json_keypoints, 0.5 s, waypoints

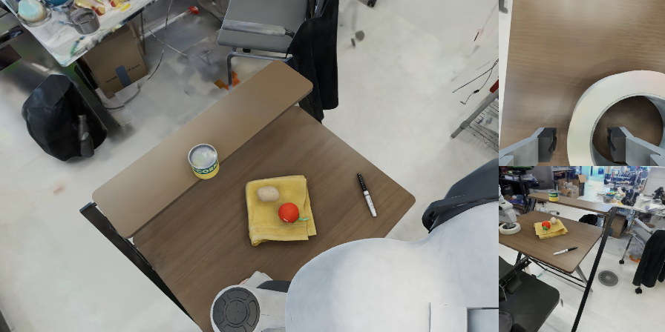R 381 326 21, -1 0 -100, 17 -99 0, 46. Camera 349 324 812, 36 -29 -89, -64 -77 -1
{"arm": {"points": [382.2, 326.4, 141.1, 375.3, 358.5, 21.1, 386.6, 293.8, 21.1]}}

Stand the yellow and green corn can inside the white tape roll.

{"arm": {"points": [410.0, 313.7, 261.6, 399.4, 361.4, 141.6, 417.7, 265.1, 141.7]}}
